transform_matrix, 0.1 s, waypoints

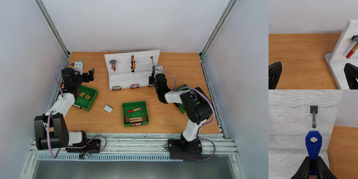R 457 -133 143, 96 12 -26, 13 -99 1, 11. L 415 306 213, 92 -17 -35, -15 -99 9, 92. Camera -156 5 951, 50 0 -86, 0 -100 1
right matrix: 0.257 0.131 0.957 0.457 0.046 -0.991 0.124 -0.133 0.965 0.012 -0.261 0.143; gripper: 0.011
left matrix: 0.356 -0.149 0.922 0.415 0.028 -0.985 -0.170 0.306 0.934 0.086 -0.347 0.213; gripper: 0.092

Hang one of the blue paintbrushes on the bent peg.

right matrix: 0.235 0.119 0.965 0.467 0.022 -0.993 0.118 -0.132 0.972 -0.007 -0.236 0.155; gripper: 0.000
left matrix: 0.355 -0.149 0.923 0.415 0.028 -0.985 -0.169 0.306 0.934 0.086 -0.346 0.213
